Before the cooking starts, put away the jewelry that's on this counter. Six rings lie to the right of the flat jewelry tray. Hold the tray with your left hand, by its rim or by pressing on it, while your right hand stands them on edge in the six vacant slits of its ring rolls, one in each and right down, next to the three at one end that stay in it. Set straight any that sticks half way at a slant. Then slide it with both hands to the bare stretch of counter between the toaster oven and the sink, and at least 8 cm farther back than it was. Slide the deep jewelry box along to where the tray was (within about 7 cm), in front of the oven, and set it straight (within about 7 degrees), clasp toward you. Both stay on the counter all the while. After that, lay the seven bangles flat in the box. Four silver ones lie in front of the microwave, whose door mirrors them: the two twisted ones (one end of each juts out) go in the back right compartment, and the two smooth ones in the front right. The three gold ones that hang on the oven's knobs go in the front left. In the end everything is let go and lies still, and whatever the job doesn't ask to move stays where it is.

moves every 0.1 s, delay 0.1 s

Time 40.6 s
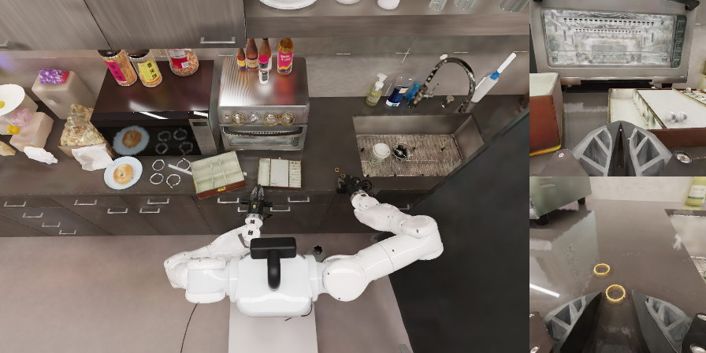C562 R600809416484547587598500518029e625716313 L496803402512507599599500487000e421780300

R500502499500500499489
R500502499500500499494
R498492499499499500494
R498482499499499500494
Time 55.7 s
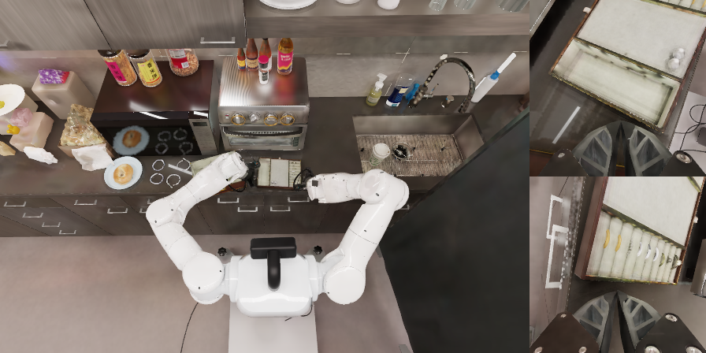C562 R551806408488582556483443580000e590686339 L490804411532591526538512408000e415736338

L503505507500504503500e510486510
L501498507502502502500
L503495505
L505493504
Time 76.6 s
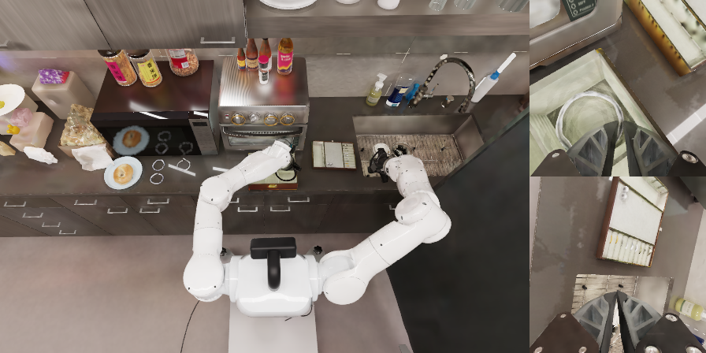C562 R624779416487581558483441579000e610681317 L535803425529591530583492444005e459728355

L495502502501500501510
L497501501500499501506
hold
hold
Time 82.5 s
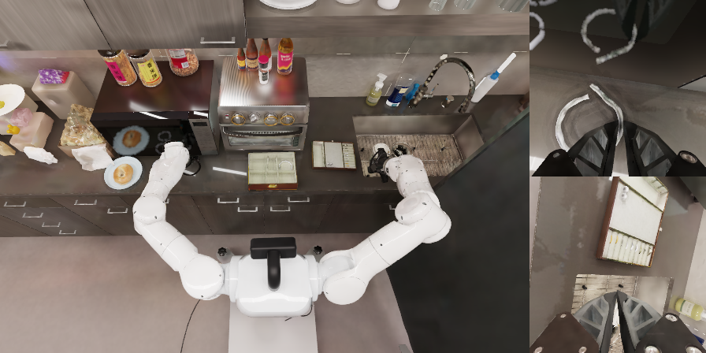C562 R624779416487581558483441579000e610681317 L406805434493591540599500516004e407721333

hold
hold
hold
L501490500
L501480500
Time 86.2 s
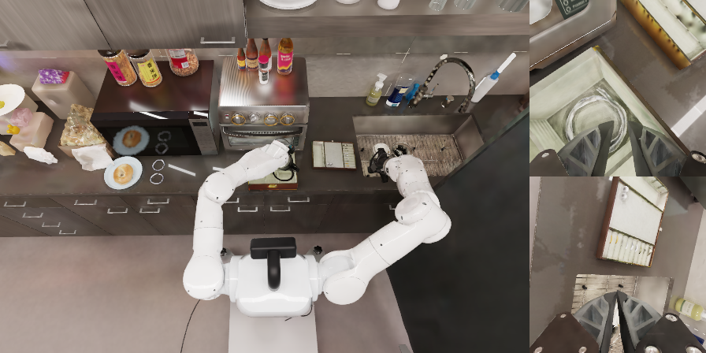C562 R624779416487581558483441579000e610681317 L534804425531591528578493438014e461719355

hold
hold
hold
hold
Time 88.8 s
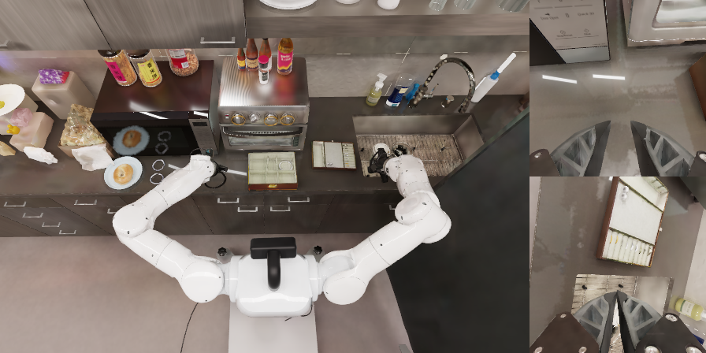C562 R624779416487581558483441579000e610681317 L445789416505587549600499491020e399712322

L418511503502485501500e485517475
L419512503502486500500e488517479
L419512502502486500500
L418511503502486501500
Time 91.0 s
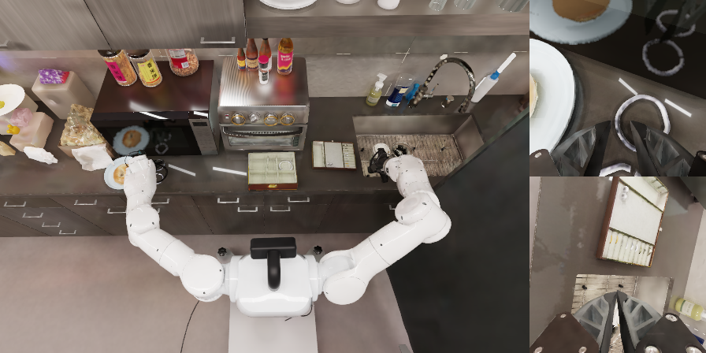C562 R624779416487581558483441579000e610681317 L362806429479583552592499538020e401727326

L499510499
L500506500
L500503500500500500479
L500502500500500500479
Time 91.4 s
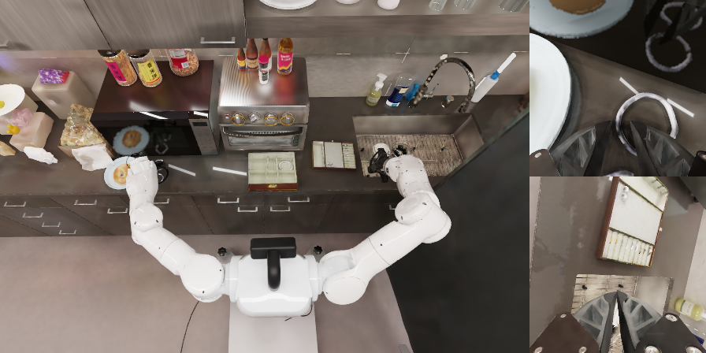C562 R624779416487581558483441579000e610681317 L361809430479583552592500539014e403729328

L501502499500501500492
L501502499500501500495
L500492498499500500495
L500482498499500500495
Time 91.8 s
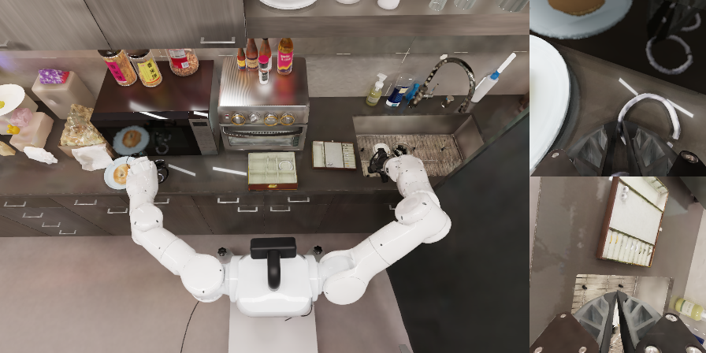C562 R624779416487581558483441579000e610681317 L362809430479583552592500538005e403728328

L499483501
L498492502
L499498501
L500498501
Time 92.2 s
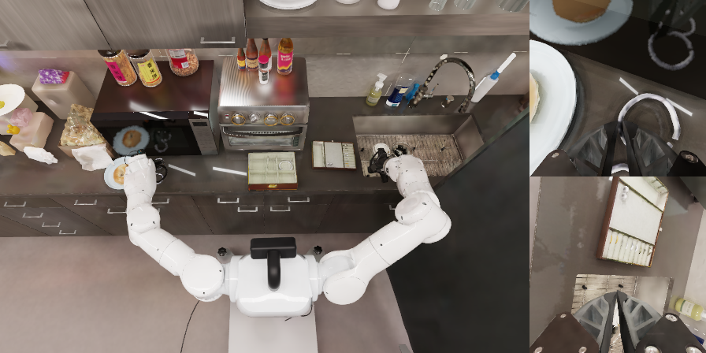C562 R624779416487581558483441579000e610681317 L362805429479583551592500538005e402726326

L501498501
L500498501
L498498501
L499498501
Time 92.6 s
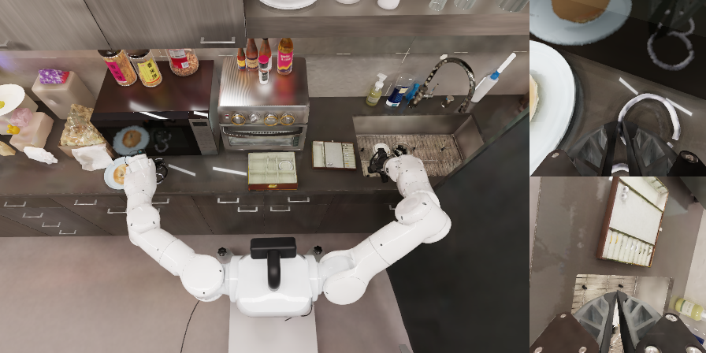C562 R624779416487581558483441579000e610681317 L362805430479583551592500538005e402726326

hold
hold
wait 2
L501490500
L501480500
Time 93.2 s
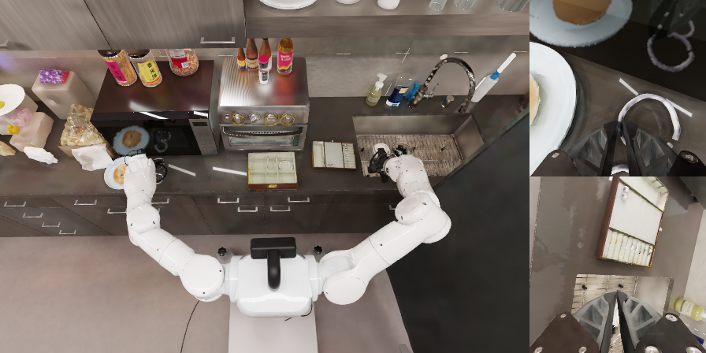C562 R624779416487581558483441579000e610681317 L362804430479583551592500538005e401726325

L525476495501506500495
L549478488501512501495
L569484484500516500495
L575487482500517500495
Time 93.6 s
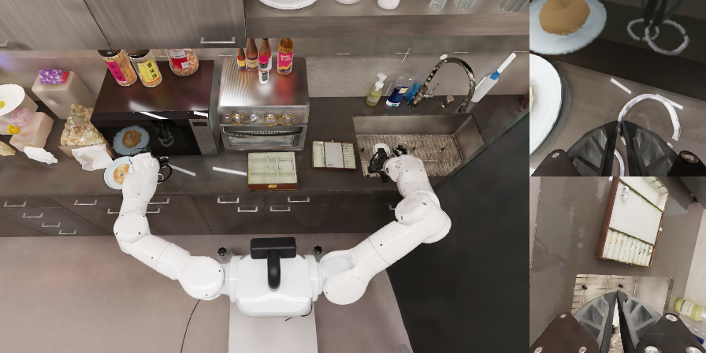C562 R624779416487581558483441579000e610681317 L371797427482583553595501531005e396721319

L579489481500518500495
L578489480501518500495e492504482
L578489480501518500495e495506488
L577491480500518500496
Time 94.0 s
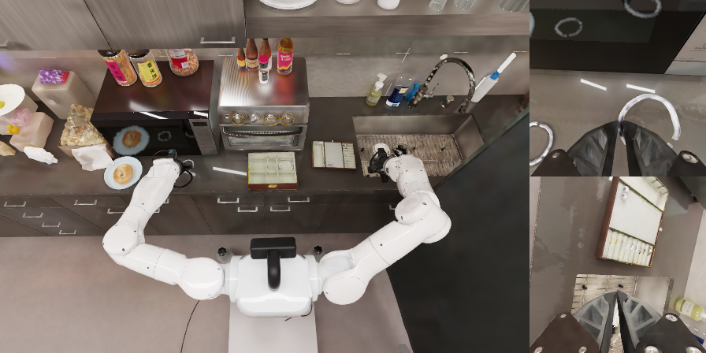C562 R624779416487581558483441579000e610681317 L407791420497582557600502503005e392720309

L577491480500518501496
L577490480500518501496
L581491483500520500496
L580492485500520501496
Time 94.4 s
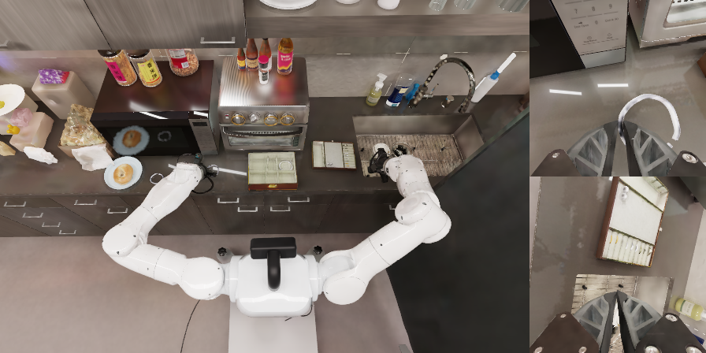C562 R624779416487581558483441579000e610681317 L438787413511582556597503478005e392720310

L580495488500522501496
L581496490501524501496e518505532
L581499493501525501496e524506537
L583502494500526500496
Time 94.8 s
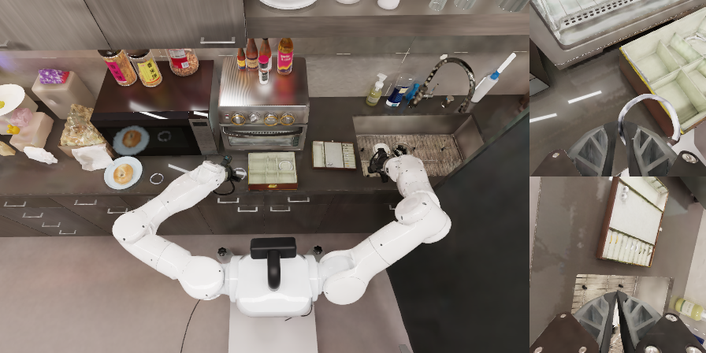C562 R624779416487581558483441579000e610681317 L471784409527582551585505448005e399720322

L581504498500527501495
L580505499500529502495
L579507500500528502495
L578507502500527502495
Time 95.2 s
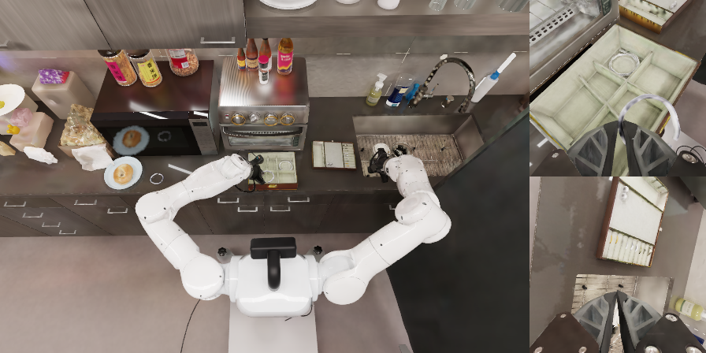C562 R624779416487581558483441579000e610681317 L504785409544582537558506418005e413720338

L559518508500519502495
L539529515500511502496
L518537512499504501496
L508536507
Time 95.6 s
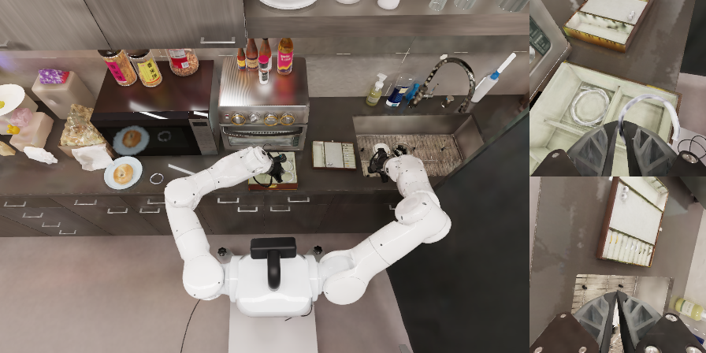C562 R624779416487581558483441579000e610681317 L526792413551582526536507407005e432721350

L501530502
L500525499
L500517498
L499512498
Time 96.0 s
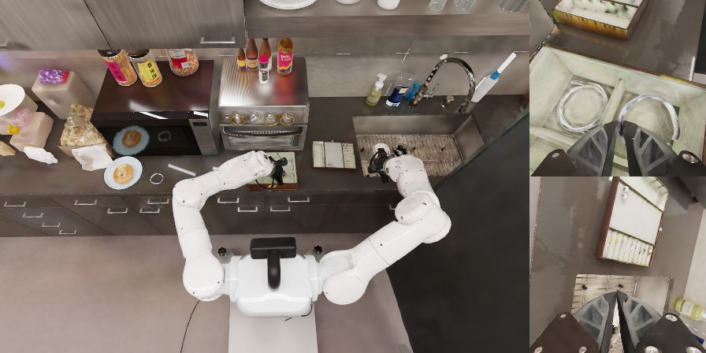C562 R624779416487581558483441579000e610681317 L527803415551582526536507407005e436725351

L501506498500500501514
L501504497500500501509
L501503496500500501506
L500503497
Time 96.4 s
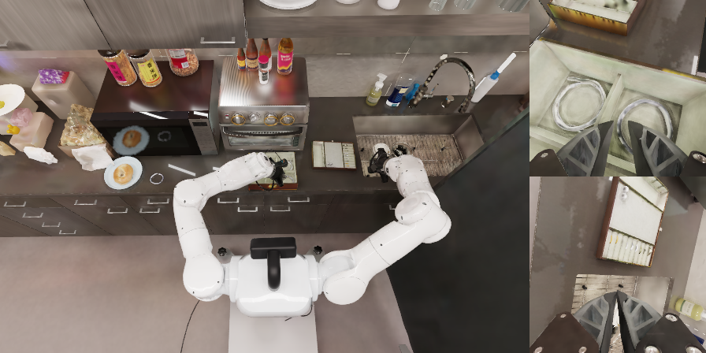C562 R624779416487581558483441579000e610681317 L527804414550582526536508407014e436726351

L500503498
L500502498
L500502498
L500502499
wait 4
L500490498
L499479497
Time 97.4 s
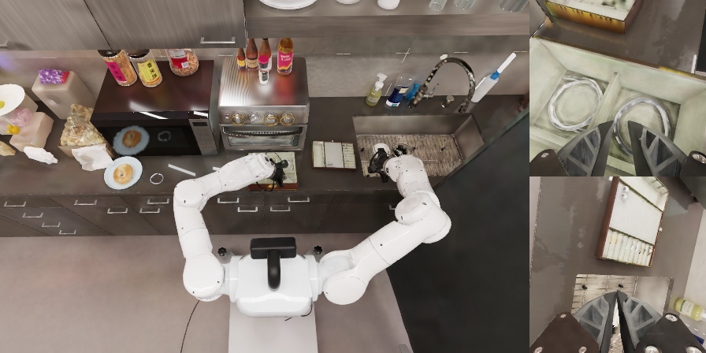C562 R624779416487581558483441579000e610681317 L527805413550583526536507407014e436726351

L497462497500499499500
L494454496500498499500
L470465500500486499507
L445480503499475499507
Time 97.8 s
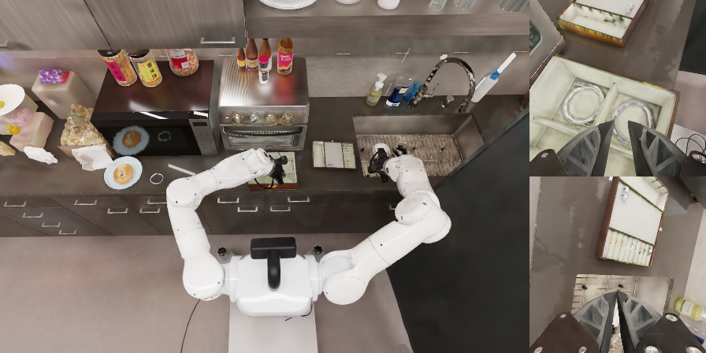C562 R624779416487581558483441579000e610681317 L526794411549583525538506408014e432721350

L428493502497470498500
L426494501497468498500
L423497501497467498500
L425497501497467498500
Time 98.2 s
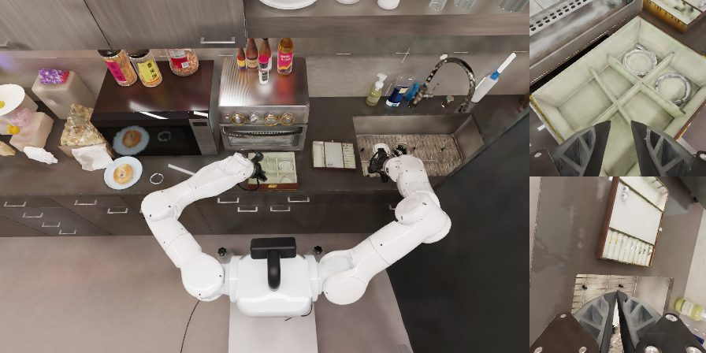C562 R624779416487581558483441579000e610681317 L499789412535584541573503431021e414724339

L423499501496467499500
L424500502497467499500
L422502503497467499500
L422504501497467499500
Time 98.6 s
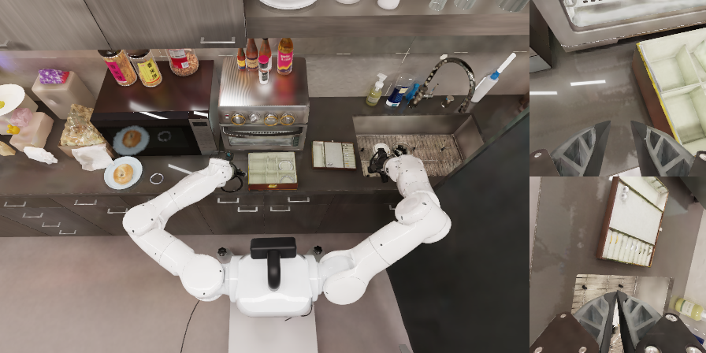C562 R624779416487581558483441579000e610681317 L464789412512586550598498480021e401724326

L421506502497467499500
L420509501497467499500
L419511501497466500500
L420512500496466500500e496510491
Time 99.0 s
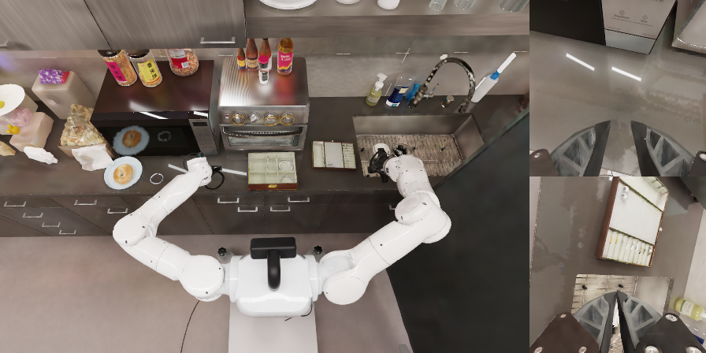C562 R624779416487581558483441579000e610681317 L432792412489588546596497528021e396724318

L420513501496467499500e499511496
L421512501497466498500
L428510501498469499500
L439508502498474499500
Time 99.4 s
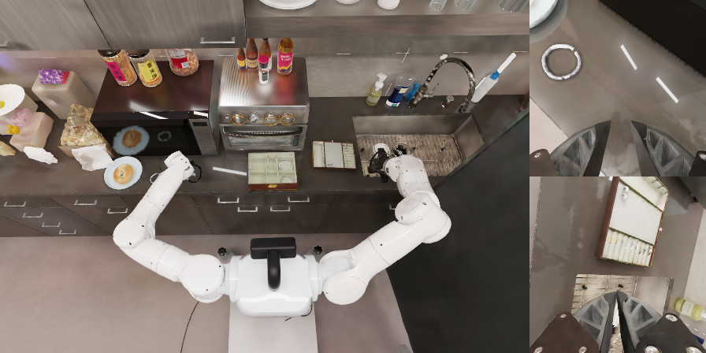C562 R624779416487581558483441579000e610681317 L399797411471591531572499570021e396727317

L458506501498482500500
L474503501499488500500
L491501502500495499500
L497499501
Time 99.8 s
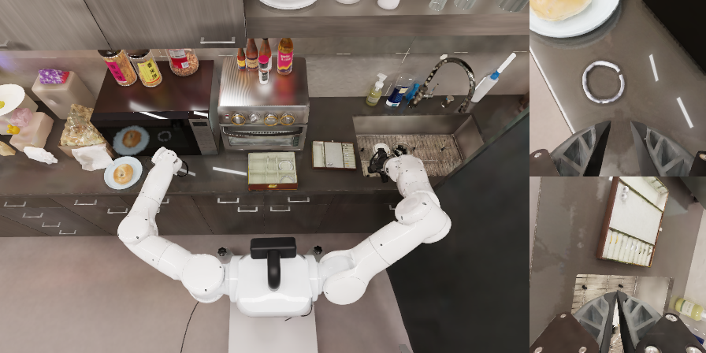C562 R624779416487581558483441579000e610681317 L383799411466591521553500585021e398728320

hold
hold
L495502505500502500500
L490505508500504500500
L482510512500506500500
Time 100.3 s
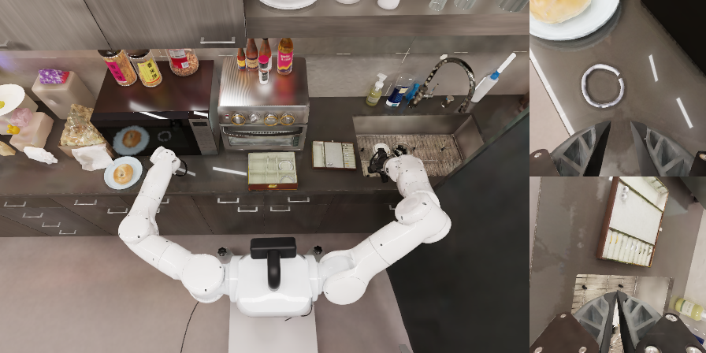C562 R624779416487581558483441579000e610681317 L382800413466592522555500584021e398728321

L478514515500509500500
L481516511500506501500
L487516507500503501500
L495514503
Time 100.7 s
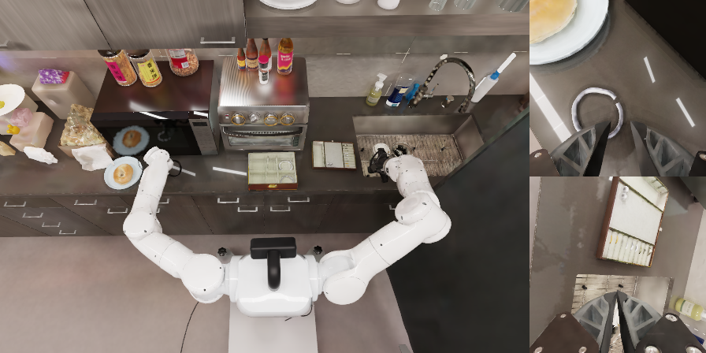C562 R624779416487581558483441579000e610681317 L375805418469591526563500578021e401730324

L497512500
L499509500
L499506500
L500502500500500500479
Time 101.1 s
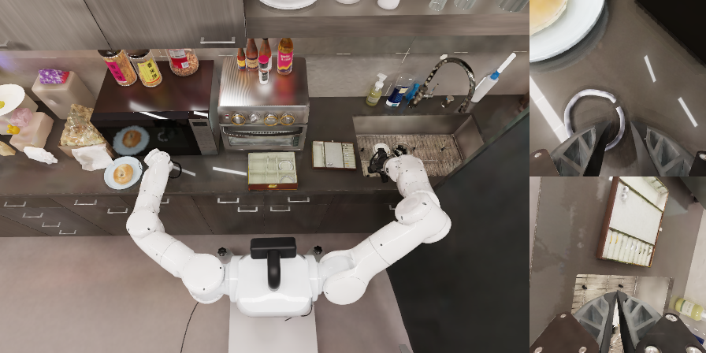C562 R624779416487581558483441579000e610681317 L374809418469591526564500577021e402731325

L500502499500500500479
L501502499500500500492
L501502499
L500492499
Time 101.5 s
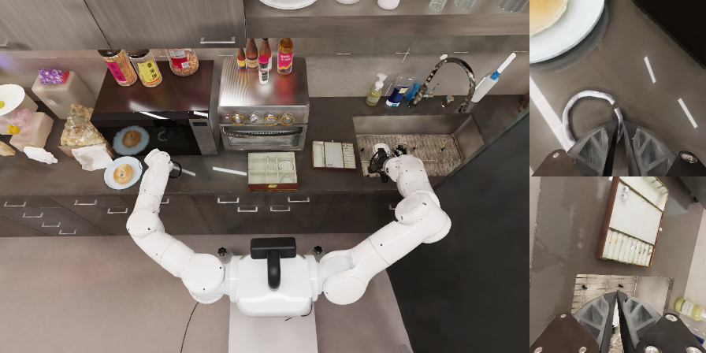C562 R624779416487581558483441579000e610681317 L374809418468591526564500577004e402731325

L500482499
L499483501
L499491503
L499497501
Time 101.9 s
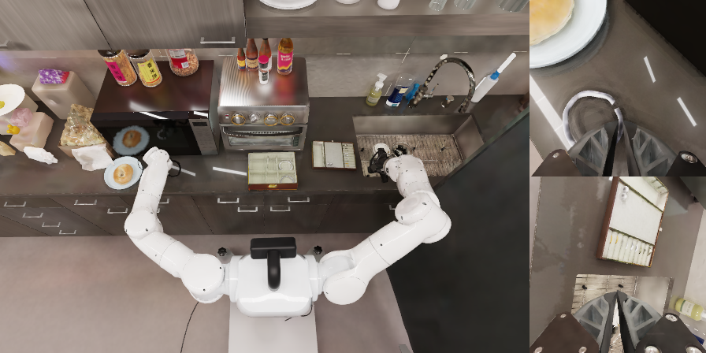C562 R624779416487581558483441579000e610681317 L374806418469591526564500577004e401730325

L499497501
L499497501
L499497501
L499497501
L499498501
hold
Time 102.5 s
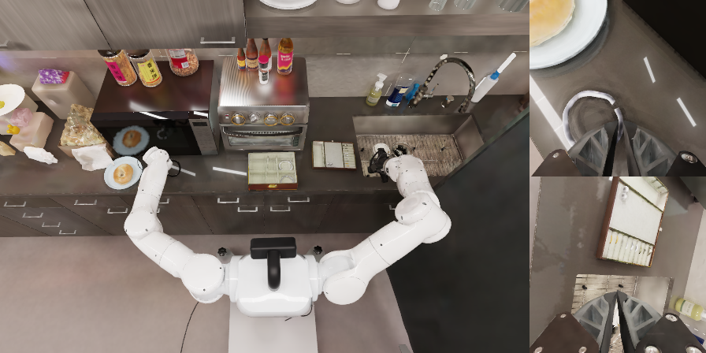C562 R624779416487581558483441579000e610681317 L374805418469591526564500577004e401730325

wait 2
L500489500
L501479500
L528475495501506498496
L552478488501511497496
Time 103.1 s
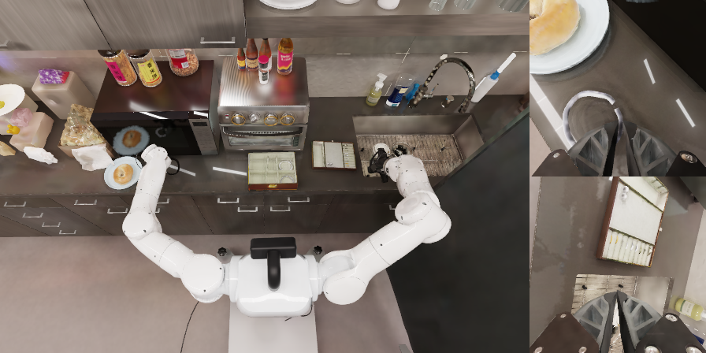C562 R624779416487581558483441579000e610681317 L375800418469591526564500577004e400728323

L570483483501515496496
L576486481501516496496
L579488480501516496496
L579488480501516496496e497504494
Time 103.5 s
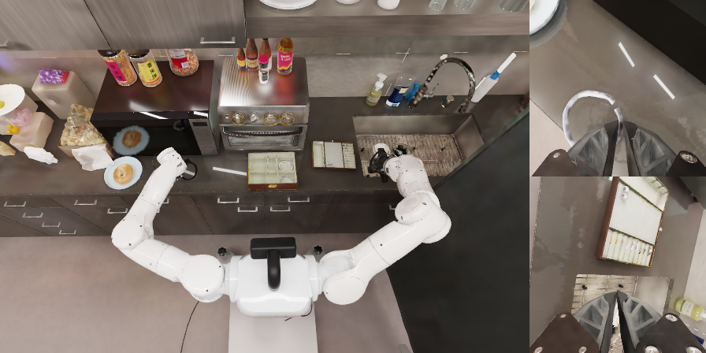C562 R624779416487581558483441579000e610681317 L400793412478592532576496564004e395726316

L578488480501516496496e500506500
L579490479501516495496
L581491481501516496496
L582492483500517496496
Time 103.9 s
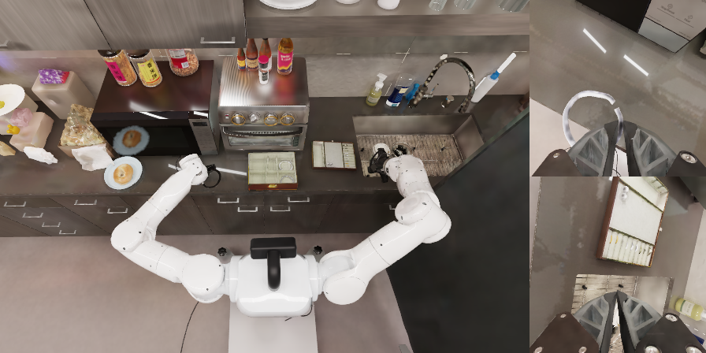C562 R624779416487581558483441579000e610681317 L431788405491592537588490546004e395727315

L583493487501518496496
L582494489501518496496
L583497492501519495496
L583499495501519495496
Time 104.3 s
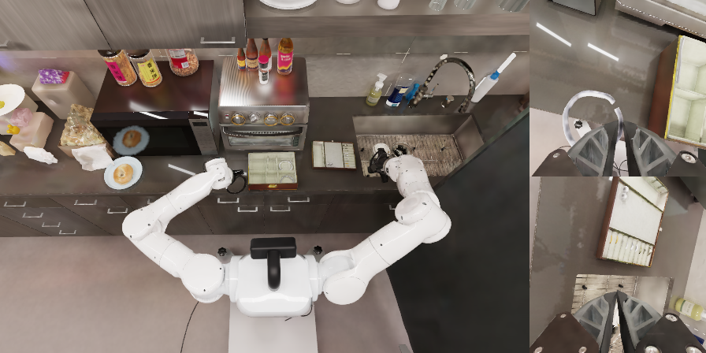C562 R624779416487581558483441579000e610681317 L464785400505592539596485524004e401728325

L583502497501520495496
L584504498501520495496
L583506499501519495496
L584507499500520495496
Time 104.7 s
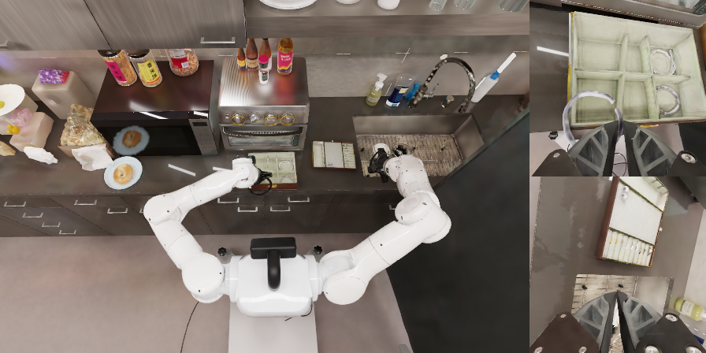C562 R624779416487581558483441579000e610681317 L502785400525590537597476493004e417731340

L577511501500518496496
L570514503500515497496
L545527508500509498496
L525537513500503499496
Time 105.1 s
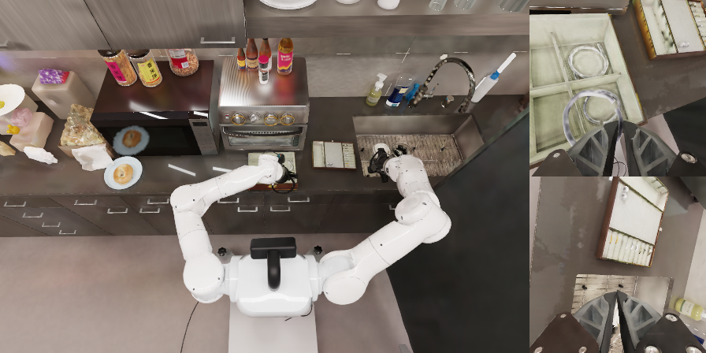C562 R624779416487581558483441579000e610681317 L530788402537587531592471472004e434734349

L507536508
L504527499e508517498
L501517498e504513497
L502512497
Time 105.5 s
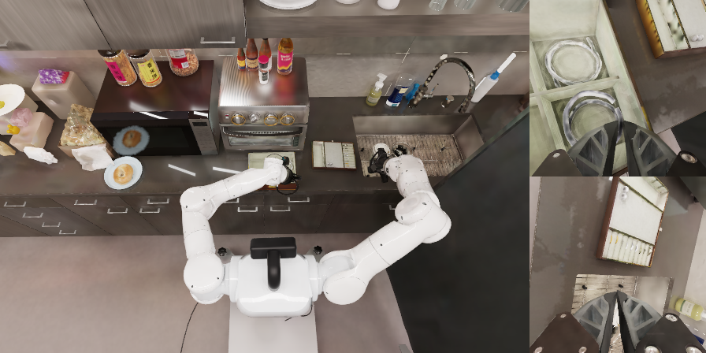C562 R624779416487581558483441579000e610681317 L535800406538587531591471469004e441740350

L501504499499501500514
L499503499499501500510
L499501499500500500506
hold
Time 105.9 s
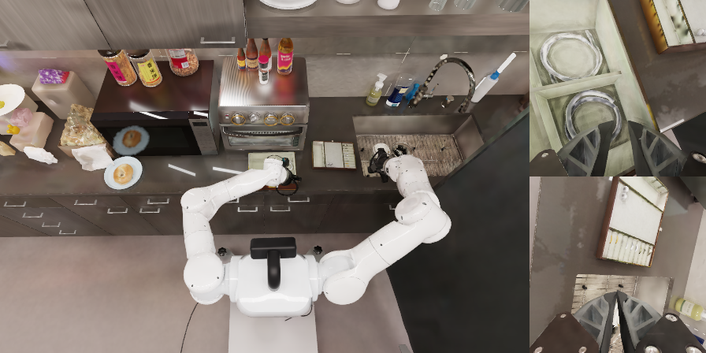C562 R624779416487581558483441579000e610681317 L535802406539587530590471469014e441741350

hold
hold
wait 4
L500492498501500501500
L500482497503500501500
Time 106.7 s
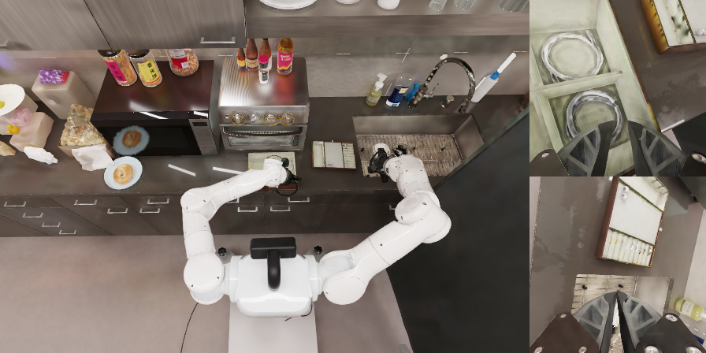C562 R624779416487581558483441579000e610681317 L535802406538587530591471469014e441741350

L502464496508499502500
L501453496512499504500
L503447499521499507500
L502446505529497510500
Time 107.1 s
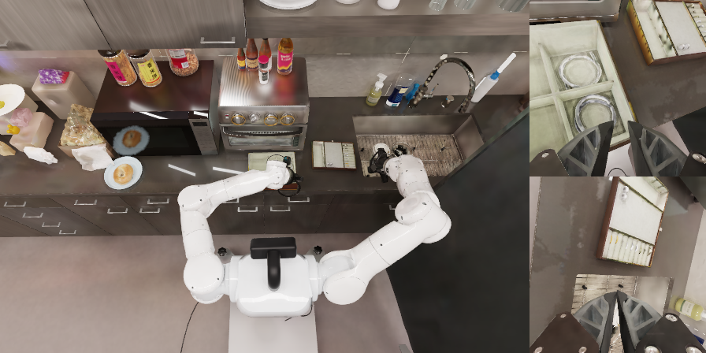C562 R624779416487581558483441579000e610681317 L534788405531584544593482468014e440736351

L505448506531498511500
L505449509532498512500
L504453520531497512500
L506457528530497511500
